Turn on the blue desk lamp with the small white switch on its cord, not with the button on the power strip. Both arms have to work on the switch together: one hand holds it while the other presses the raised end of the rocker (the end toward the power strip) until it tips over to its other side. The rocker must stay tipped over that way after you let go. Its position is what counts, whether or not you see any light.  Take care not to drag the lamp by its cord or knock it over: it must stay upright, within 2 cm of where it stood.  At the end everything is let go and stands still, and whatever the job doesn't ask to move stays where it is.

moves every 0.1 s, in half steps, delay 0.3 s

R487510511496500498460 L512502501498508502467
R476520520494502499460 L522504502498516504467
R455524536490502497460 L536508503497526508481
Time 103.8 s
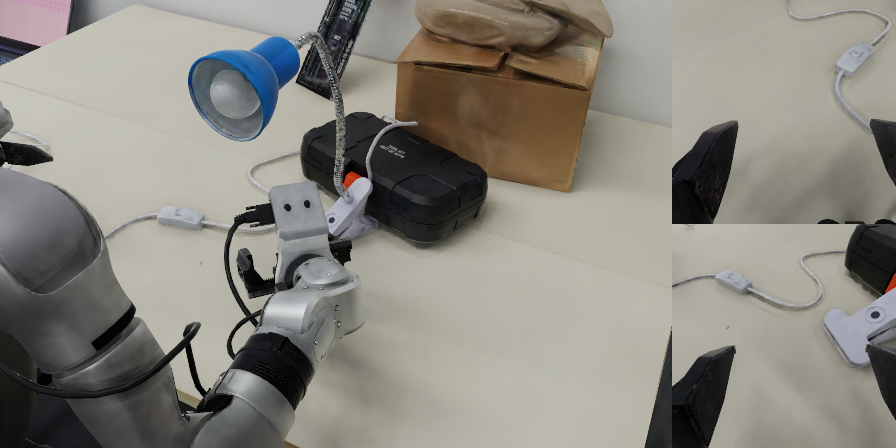C538 R482632411469534589594498534082e475613327 L409633447580542543544508410083e355612384

R442522545488502495460 L542514502495532510500
R457514532490502495464 L530512501495524508500
R455514532488502495481 L528518500495524508500
R447512541488502495500 L536516499495530508500
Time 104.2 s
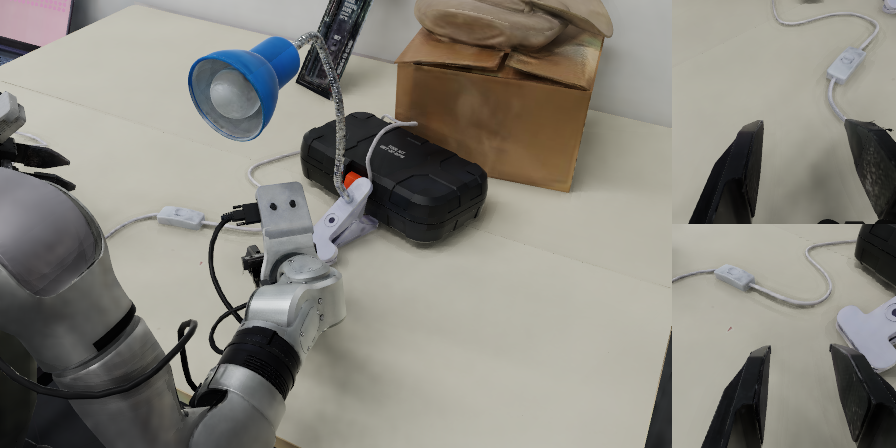C538 R476636416470539587595500532020e474615330 L415633448584544531531508405051e357611389

R455506534492500497500 L528512502497524508500
R452508530490500495500 L526518498495524510500
R445506539487502493500 L534518497495528510500
R453502534490500495500 L528512502499522508500
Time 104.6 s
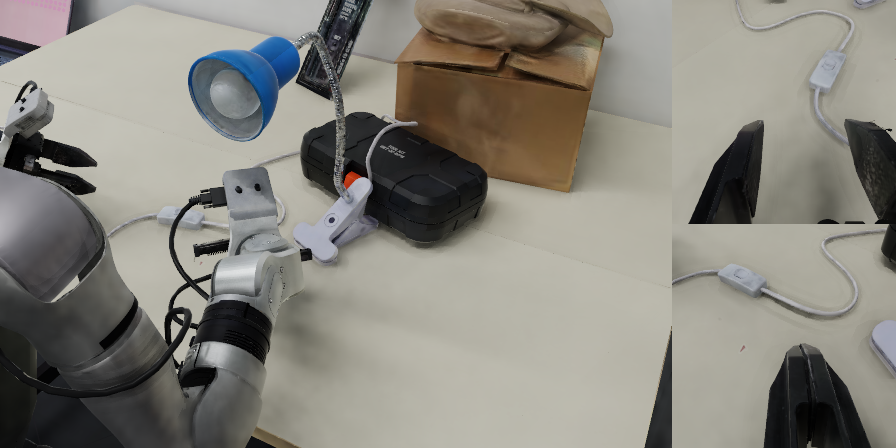C538 R468638422473546585595500531000e472617337 L422635448587547516516506401051e361610397

R457506532488502495500 L528518500497524508500
R451504538488502495500 L534516497497528508500
R457504534490500497500 L528512500497524508500
R464508527490502495500 L522516498497522508500
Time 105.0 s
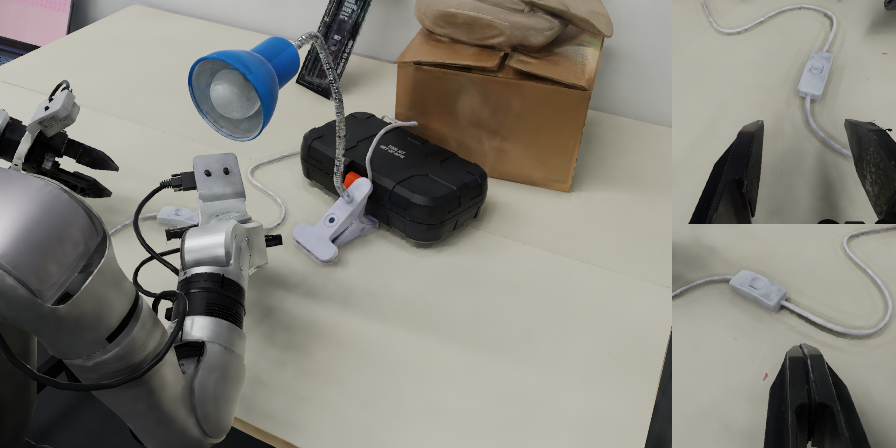C538 R461639428476552582596499529000e469617344 L427637448586552503501504400051e366608404

R468506527490502495500 L522514498497520506500
R464500529492500495500 L524510500499520506500
R474502524494500495500 L518510498499516506500
R479502516496500496500 L512506499500512504500
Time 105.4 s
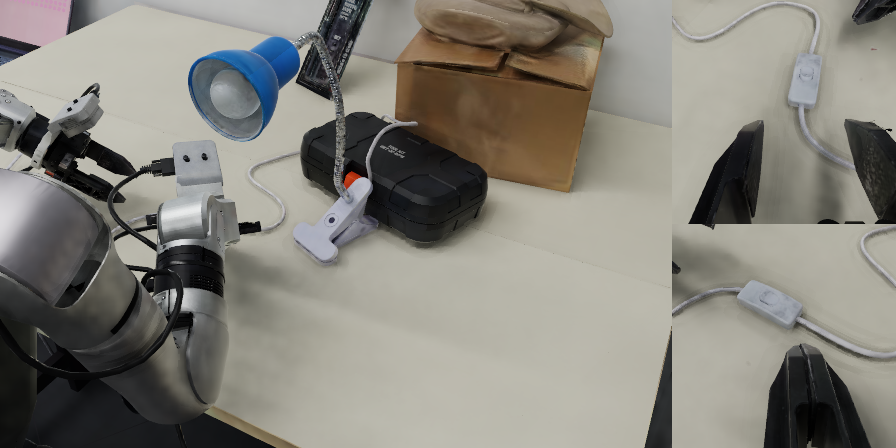C538 R454640434477557579596500528000e466617352 L432639448583555489486502401051e373606409

R481498516 L510504501500510504500
R481496516498498496500 L512500501500508502500
R481496518 L514500501500508502500
R481496516498498496500 L512500501500508502500
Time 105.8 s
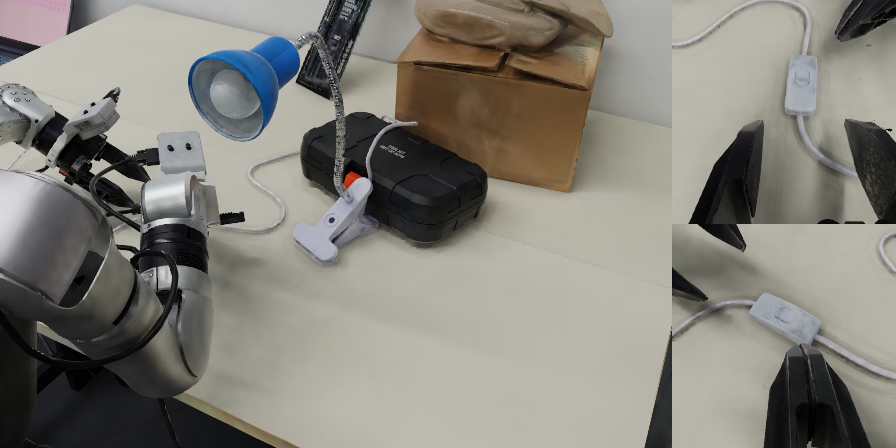C538 R451641437479561577597500526000e463616357 L434641448580557482478500402051e379604412

R481496516 L512498503500510504500
R481494516498498498500 L512500501500510504500
R485494511 L508500501502506502500
R491492507 L504498502
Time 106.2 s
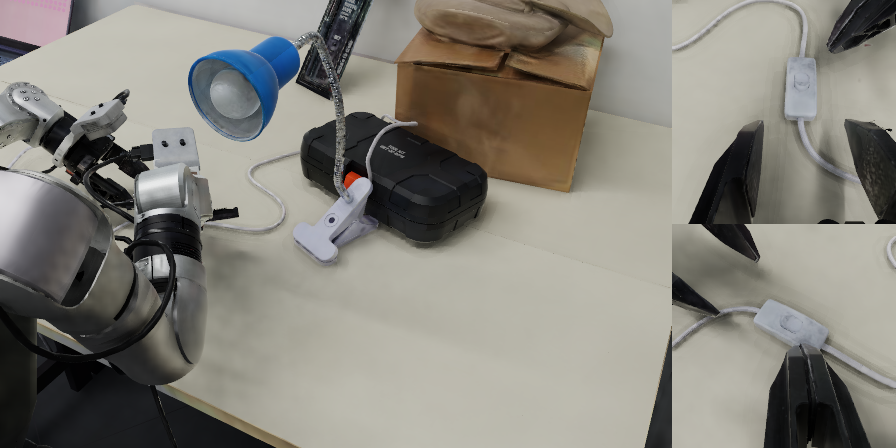C538 R449641439480562576597499526000e462615360 L436641448579557478474499403051e382603413

R492492505 L504494502
R493490507 L504494502
R493490507 L504494502
R493490507 L504494504
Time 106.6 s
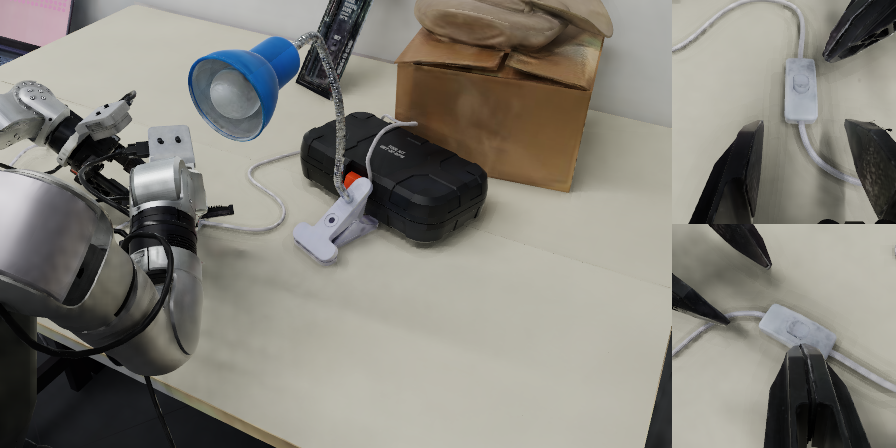C538 R448641440480564575597500526000e461615361 L437642448578558477472499404051e384602414

R494494505 L504494504
R494496503 L502496504
R496498500
hold
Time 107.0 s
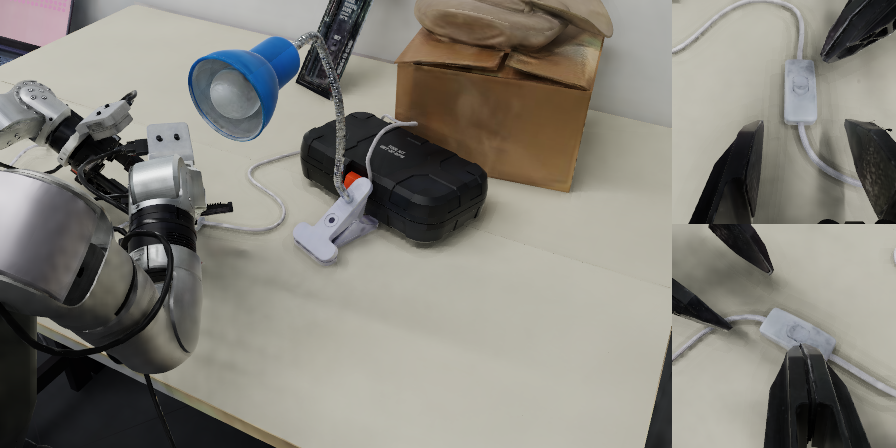C538 R447640441480563575596499526000e461615362 L437641448578558476472499404051e384602415

hold
hold
R499500506 L510510495
R499502512 L517520492
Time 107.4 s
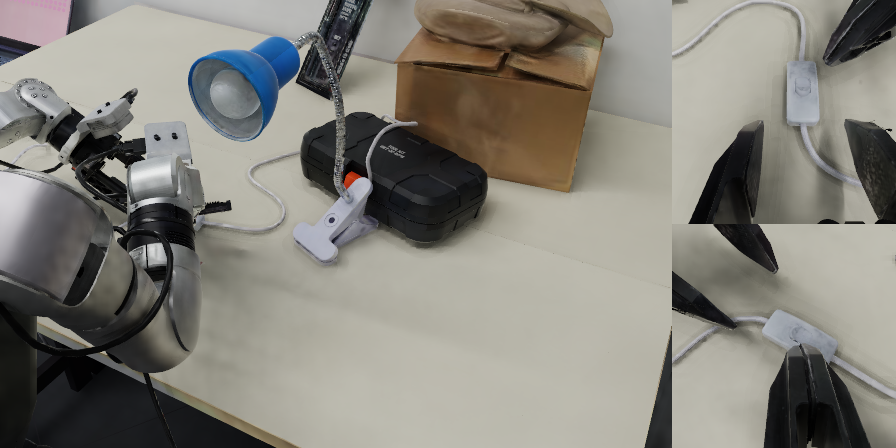C538 R447640441480563575596499527000e461614362 L437641448578558477471500404051e385602415

R499504512 L519522490
R501508512 L516520495
R501508510 L512518495
R501506510 L510518495
R501506510 L508518495
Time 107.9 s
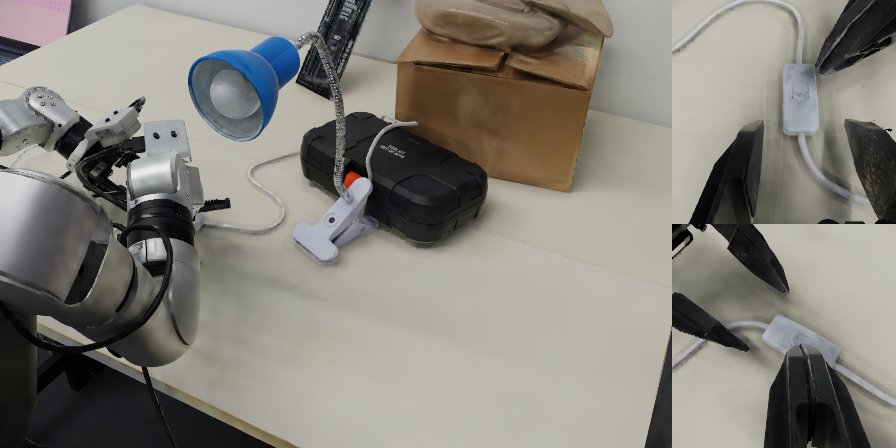C538 R447641442480563575596499527000e460614363 L440644446578558476471499404051e388602415

R501504508 L508512495
R501506508 L506514495
R501506510 L508514495e524488504
R503504508 L504514496e522488504
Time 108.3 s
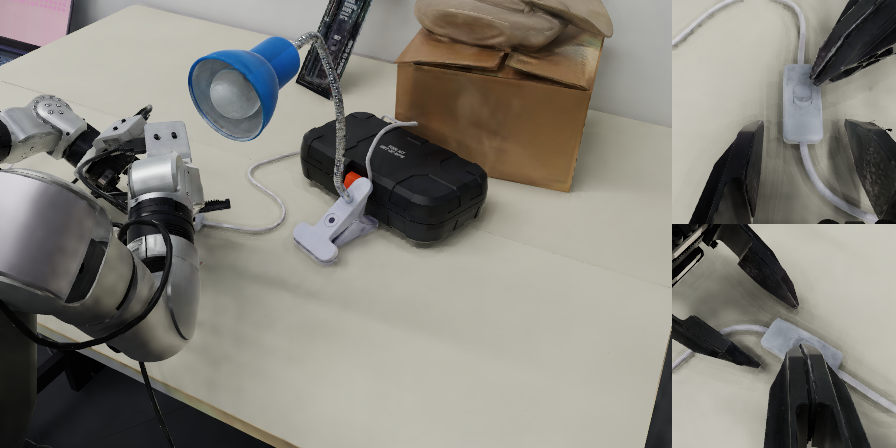C538 R446642444480563575596499527000e460613364 L442647446578558476471499404051e391601415

R505502506 L502506500498500500467
R502500504 L500504500498500500467
R504500502 L502502500498500498481
R502498502 L502502500498500498492
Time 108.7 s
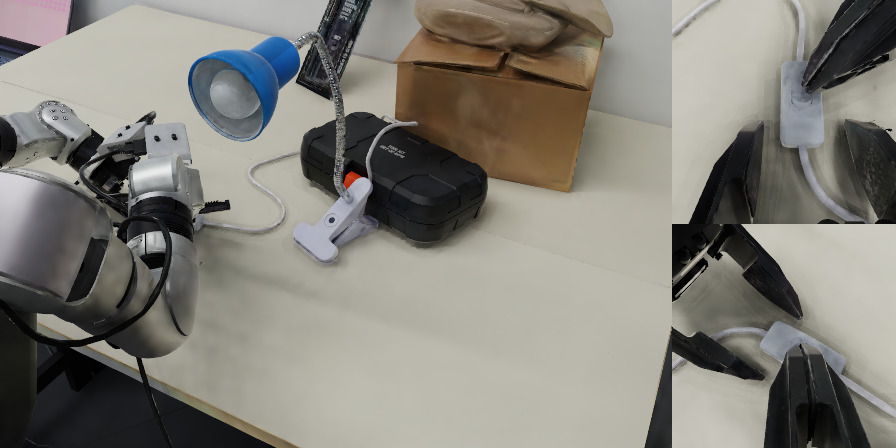C538 R446643445480563575596499527000e460613365 L442648445577559476471500404037e394599415

R502498502 L502502500498500498492
R502498502 L502502500498502500492
hold
hold
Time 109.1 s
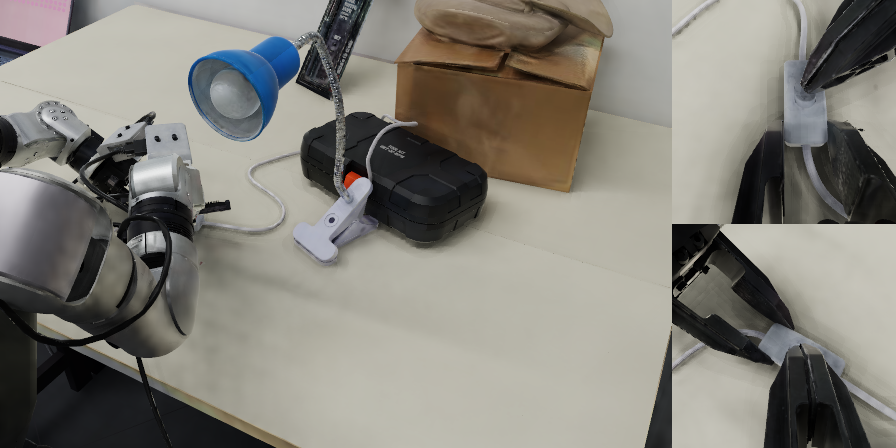C538 R446643445480563575596499527000e460613365 L443648445577559476471499404026e394599415

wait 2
R502504498 L500500500500500500490
R502508496
R502512496
R504520496
R500522496
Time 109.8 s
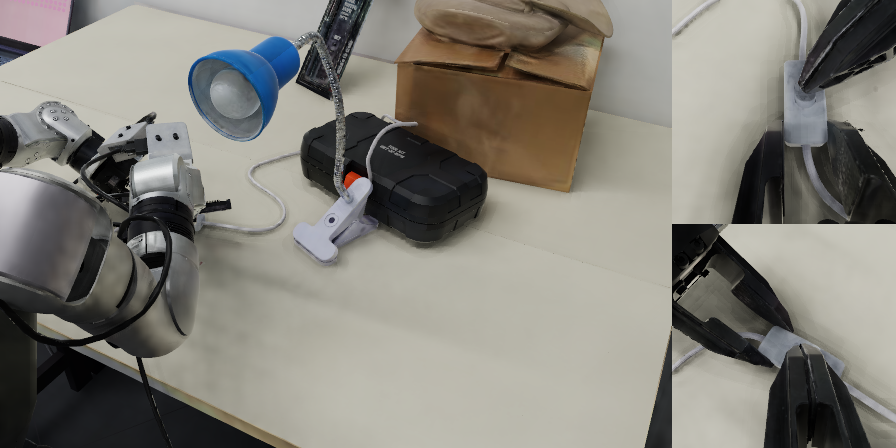C538 R446643445480562576596499527000e460613365 L443648445577559476471499404025e394599415

R495522494
R493520493
R489522491
R489526489
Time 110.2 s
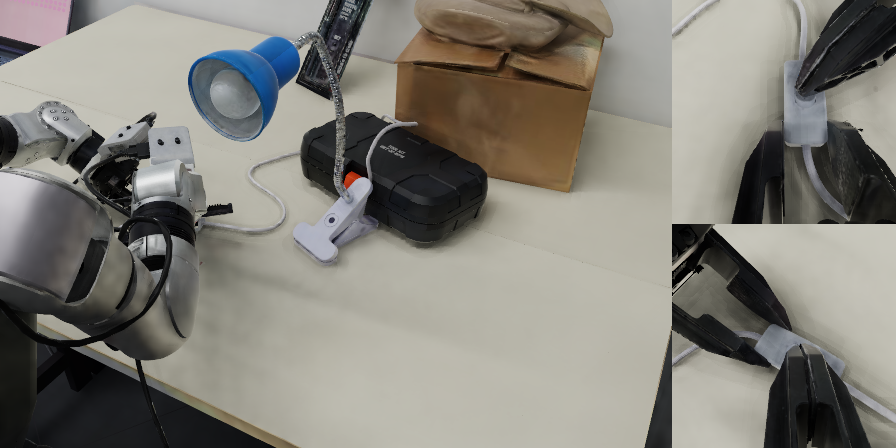C538 R447644445480561576596498526000e459613364 L443648445577559476471499404025e394599415

R489530487494500499500
R491530485492500499500
R495526484492500499500
R499506484492500501500
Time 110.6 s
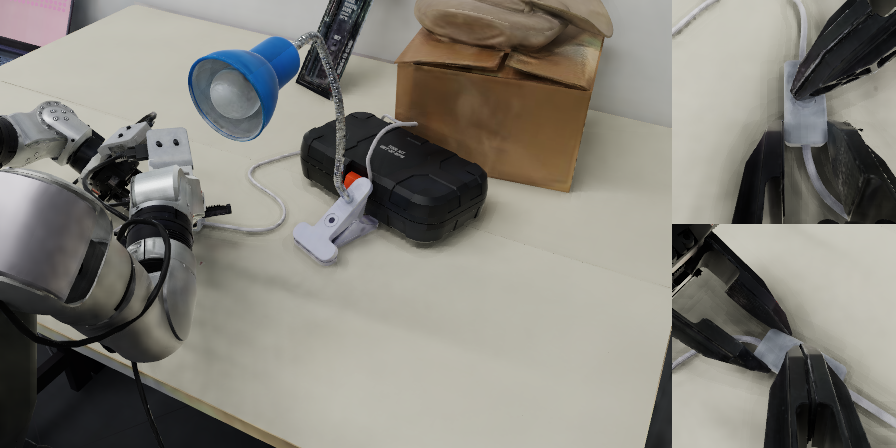C538 R446645446481560578597497526000e459614364 L443648445577559476471499404025e394599415

R499484484492500501500
R502482478492498501500
R506484479
R507488483
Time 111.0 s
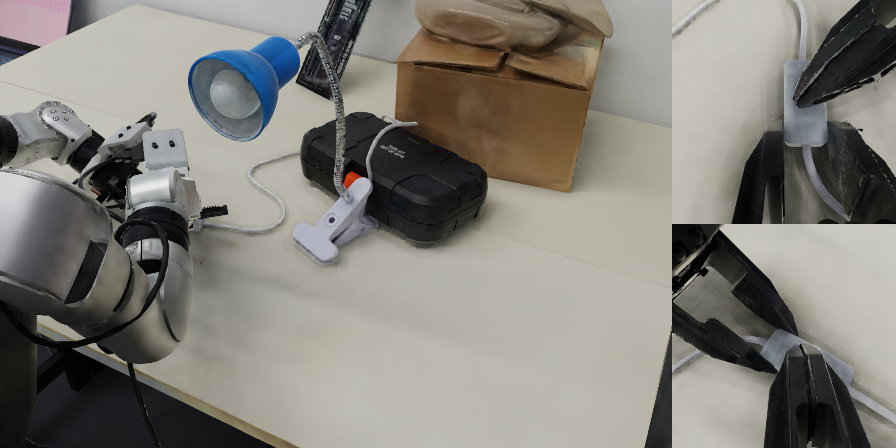C538 R445645445481562576597497526000e458614364 L443648445577559476471499404025e394599415

R502494482
R504496482
R504496482
R504496482
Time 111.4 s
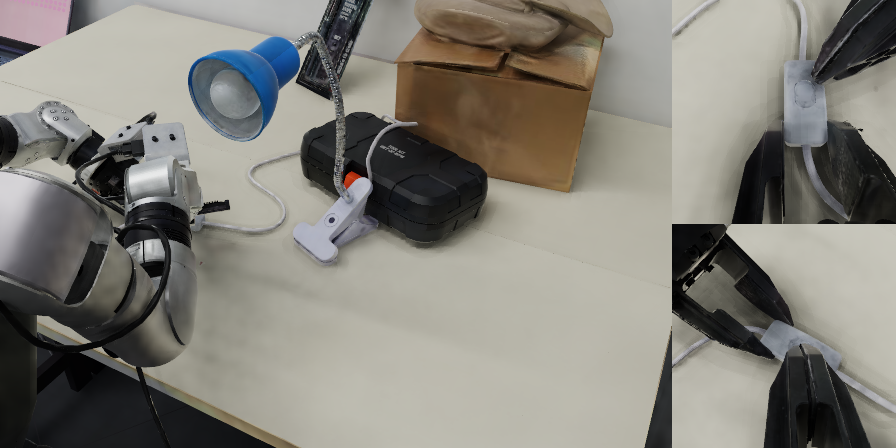C538 R447642443481562576596497526000e460614363 L443648445577559476471499404025e394599415

R503498486
R499500492
R497504494
R497504494
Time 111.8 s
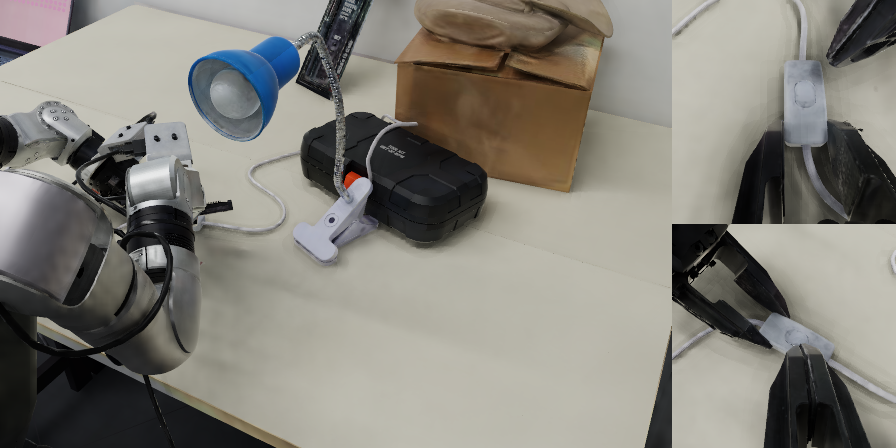C538 R448640441481562576596497526000e461615361 L443648445577559476471499404025e394599415

R497504494
R497504494
R498504496
R500504498
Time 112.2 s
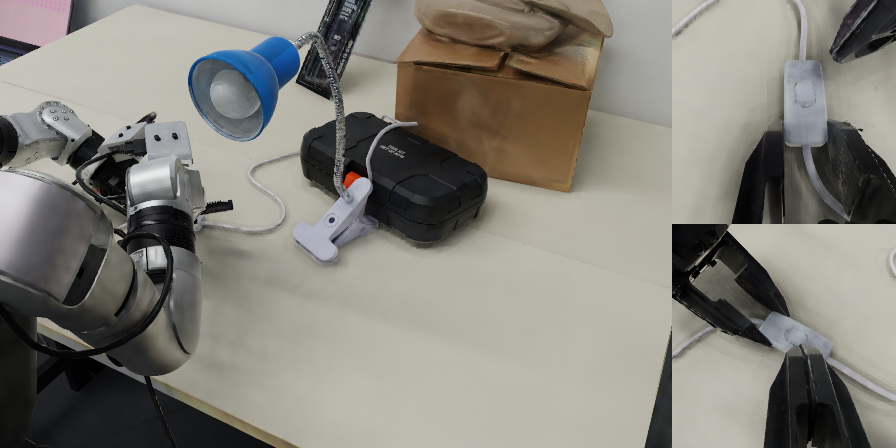C538 R448640440481562576596497527000e461615361 L443648445577559476471499404025e394599415

hold
hold
L500500500500500500522
L500500500500500500522
L500500500500500500514
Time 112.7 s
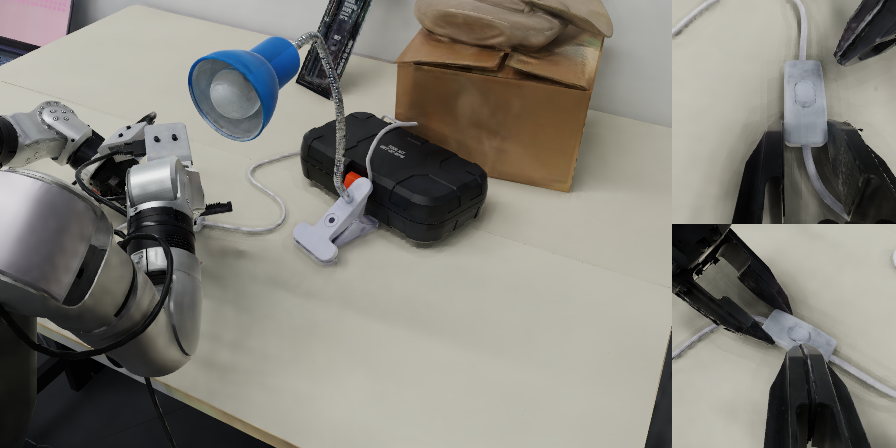C538 R448640440481563576596498527000e461615361 L443648445577559476471499404025e394599415

hold
hold
hold
hold
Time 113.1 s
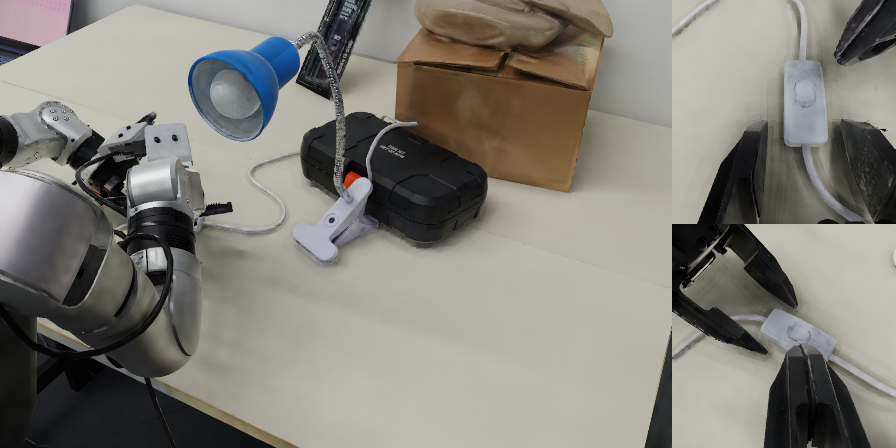C538 R448641440481563575596498527000e461615360 L443648445577559476471499404046e394599416

R505498486500500500540 L489480507498502500500
R503498486500500500540 L488480503500500500500
R504492478502500500535 L480462506e421516497
R504492474502500500515 L476456506e409516494
R504492472 L482444504
R502492476 L500450500502504496500
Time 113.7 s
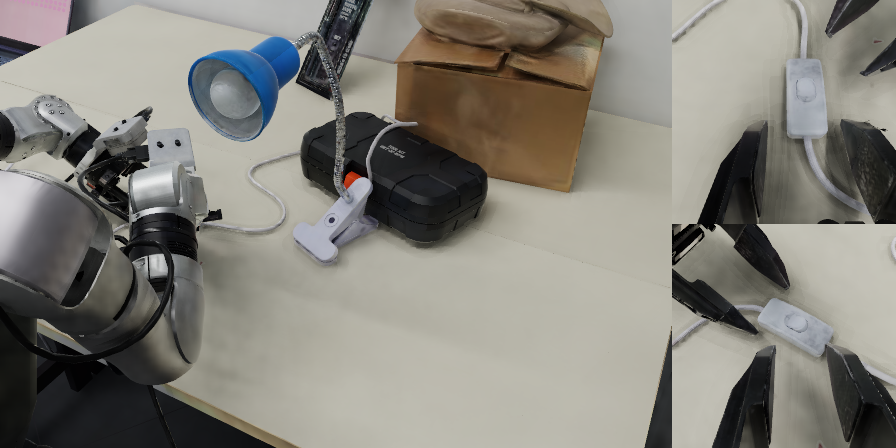C538 R448641437481563575596498526042e462616358 L439647447577559476472497404046e391599416

R497492486 L490474503
R497494486 L488480503
R499496486 L488482505
R499496486 L485480507
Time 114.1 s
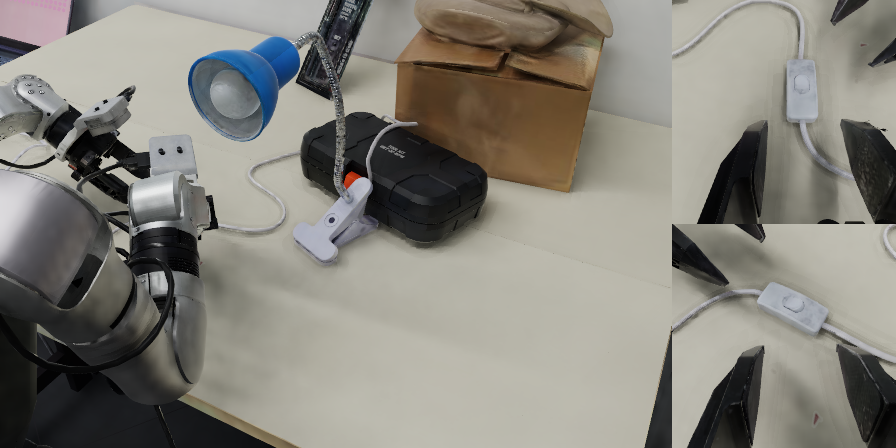C538 R450640433481563576597498526046e462617355 L436639448577560477471500404046e380599416

R499496488 L487482507
R499498490 L487482507
R499498490 L487484507
R499498488 L487484507
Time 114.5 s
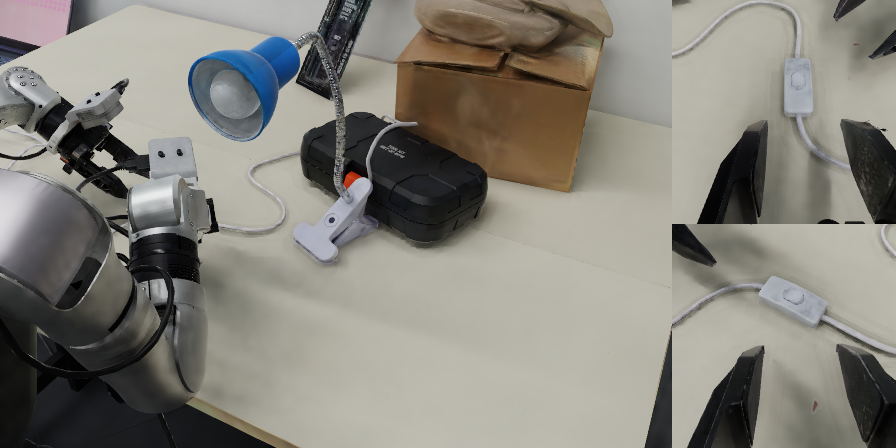C538 R450640431481563576597498526046e463618353 L433637448577560476471500404046e378599416

R497498490 L491486507
R497498494 L497488506
L498492504
L499492506
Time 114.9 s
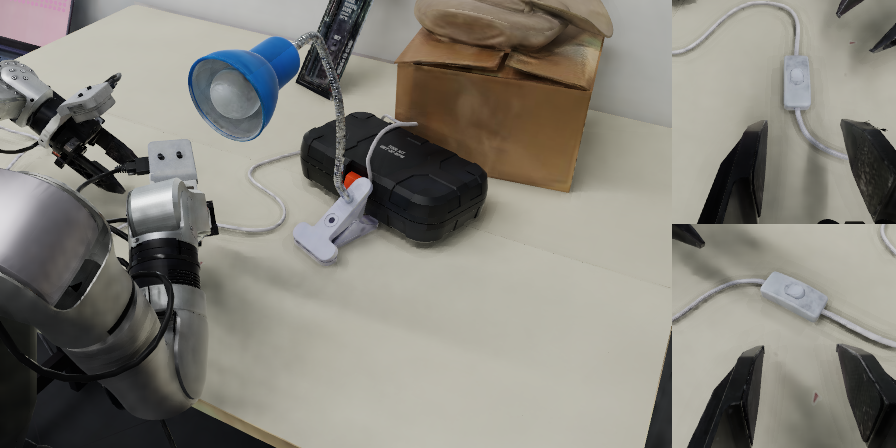C538 R451640429481562576597498526046e463618352 L432636449577560476471499404046e377598416

L499492506
L499492506
L498494504
L500496502
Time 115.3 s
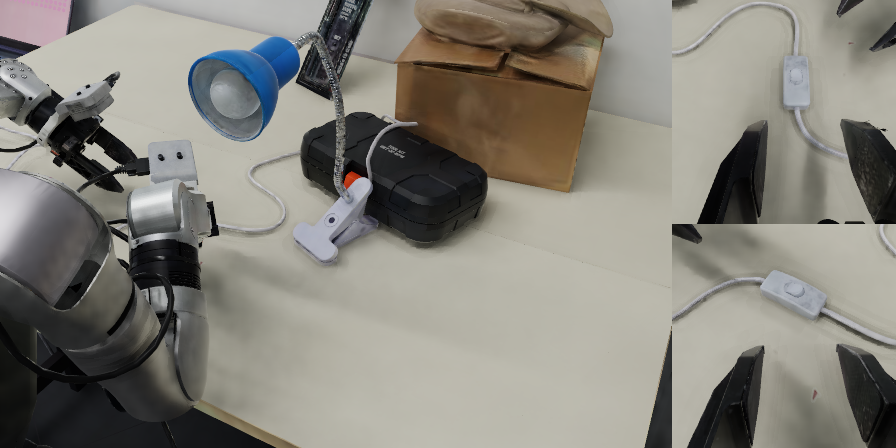C538 R451640429481562576597498526046e463618352 L431635449577560476471499404046e376598416

hold
hold
hold
hold
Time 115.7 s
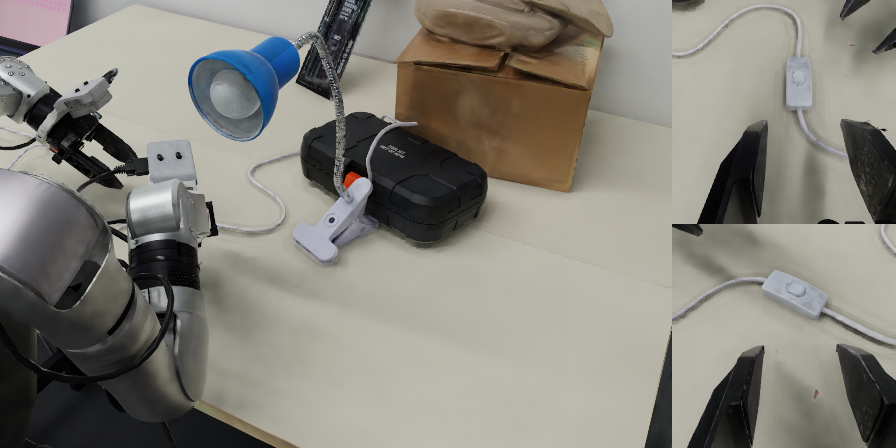C538 R451640429481562576596498526046e463618352 L431635449577559477472500404046e376598416

hold
hold
hold
hold
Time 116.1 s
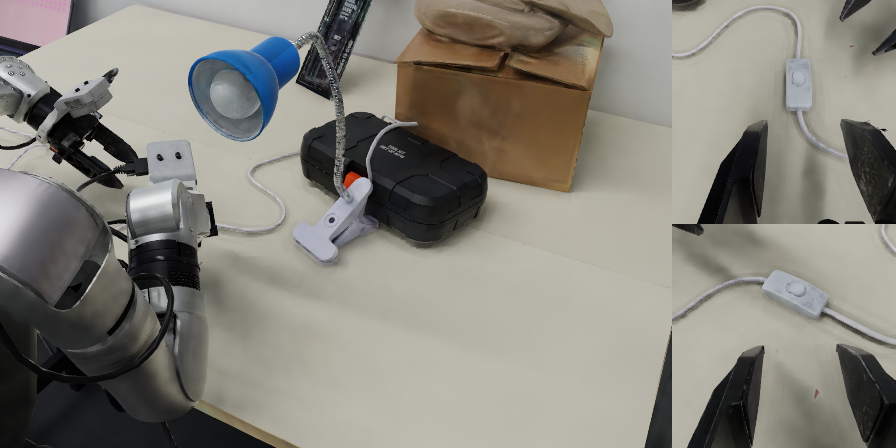C538 R450640429481562576596498526046e463618352 L431634449577559477471500404046e376598416

hold
hold
hold
hold
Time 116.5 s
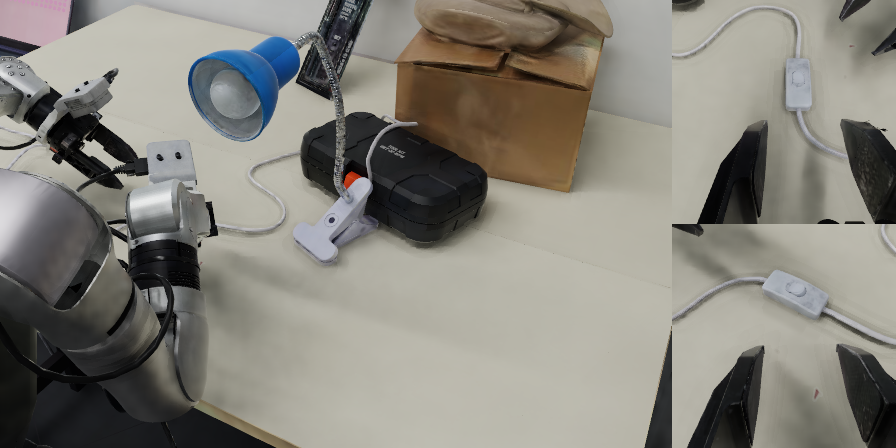C538 R450640429481562576596498526046e463618352 L431635449577559477471500404046e376598416

hold
hold
hold
hold
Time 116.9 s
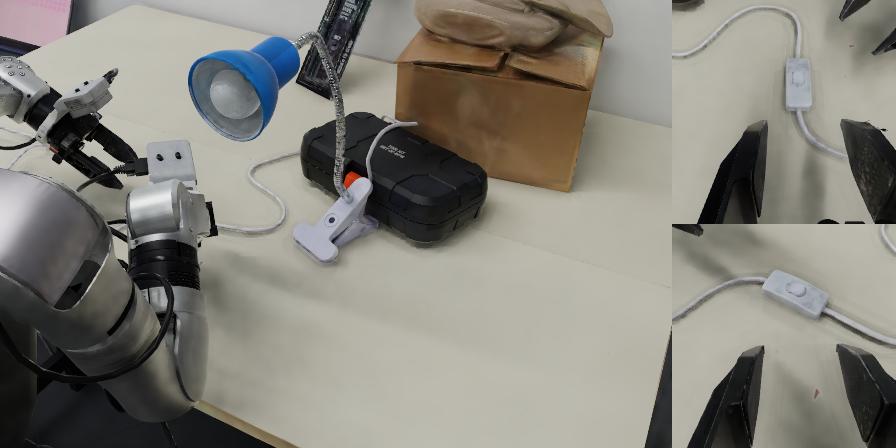C538 R450640429481562576596498526046e463618352 L431635449577559477471500404046e376598416

done
